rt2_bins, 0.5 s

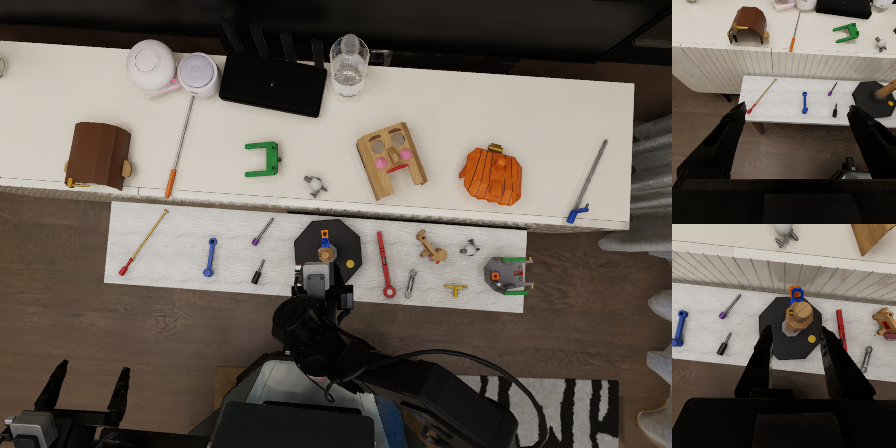R 334 -9 94, 71 7 -70, 10 -99 0, 40. L 158 334 202, 89 2 -45, 4 -100 5, 97. Camera 384 -34 870, 5 1 -100, 8 -100 -1

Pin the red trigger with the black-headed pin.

0 121 124 128 132 131 124 145 128 128 128 128 128 128 0
